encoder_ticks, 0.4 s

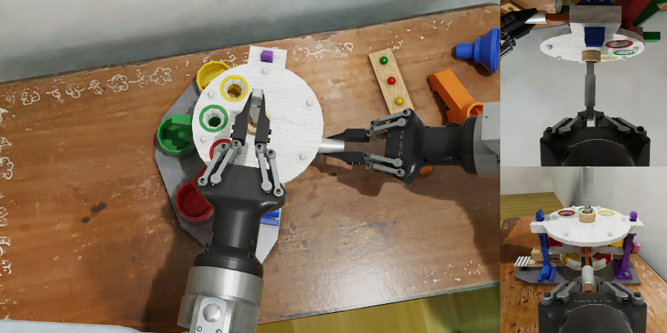R joints 10 38 -79 77 62 13 -44, 517 -99 82, 13 85 -51, 99 -15 1, 19. L joints 2 -56 72 -122 117 10 83, 525 0 244, 98 -15 -12, 15 99 -3, 12. Camera 308 -7 864, 23 2 -97, 0 -100 -2
2157,2479,1146,2921,2750,2197,1547,19,2074,1411,2863,660,3377,2165,2993,12

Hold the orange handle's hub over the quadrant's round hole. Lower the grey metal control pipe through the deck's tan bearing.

2157,2479,1146,2922,2750,2197,1547,0,2137,1415,2828,681,3413,2151,2968,0
